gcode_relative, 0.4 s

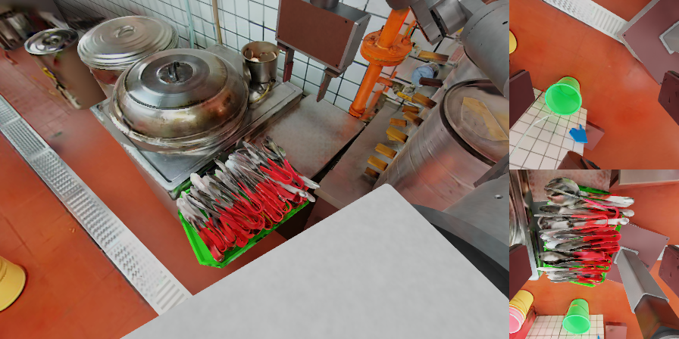R 393 -346 438, 2 3 -100, -96 -29 -3, 84. L 425 421 406, -1 0 -100, -68 -73 0, 84. Base. Head -30 56. Camera 53 -30 764, 50 -28 -82, -49 -87 0

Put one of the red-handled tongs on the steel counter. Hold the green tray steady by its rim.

T1 G91 G1 X7.7 Y47.0 Z-32.3 A0.0 B-2.0 C21.3 S84.0
